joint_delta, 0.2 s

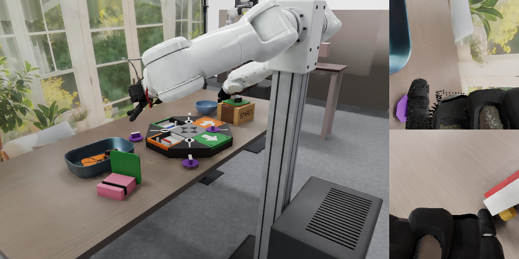R joints -45 -43 18 -54 -65 12 30, 529 -514 25, -20 -37 -91, -93 35 6, 64, tips -32 -115 199, -14 -187 200, 0 -131 118, 8 -123 102, 20 -127 101. L joints 40 -17 -16 -117 98 -11 -25, 485 286 202, 38 61 -69, 81 -58 -6, 60, tips -51 124 192, -31 192 192, -19 132 96, -3 134 89, 8 132 78. Camera -325 938 550, 56 -73 -38, -79 -61 0

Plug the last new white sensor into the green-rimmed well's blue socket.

R502498498503498498504458t513493500i510515495r500500500l500500500 L500500500500500500500502t501500500i501499500m500500500
